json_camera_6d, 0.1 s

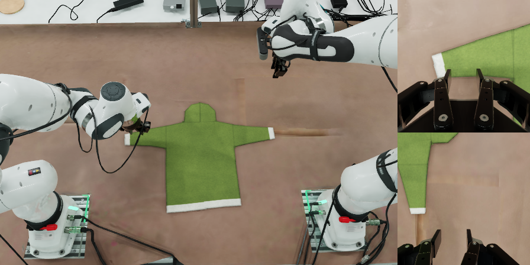R 296 -237 1129, -1 46 89, -1 -89 46, 43. L -249 -3 1169, 0 33 94, 100 7 -2, 42. Camera 1125, 1 -45 -89
{"right": {"position": [0.296, -0.237, 1.129], "rotation": [-1.000, 0.005, -0.014, -0.011, -0.888, 0.459], "gripper": 0.043}, "left": {"position": [-0.249, -0.003, 1.169], "rotation": [0.072, -0.941, 0.329, 0.997, 0.068, -0.024], "gripper": 0.042}}

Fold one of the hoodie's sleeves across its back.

{"right": {"position": [0.294, -0.240, 1.128], "rotation": [-1.000, 0.005, -0.016, -0.012, -0.887, 0.461], "gripper": 0.043}, "left": {"position": [-0.280, 0.003, 1.184], "rotation": [-0.034, -0.954, 0.298, 0.999, -0.028, 0.025], "gripper": 0.043}}
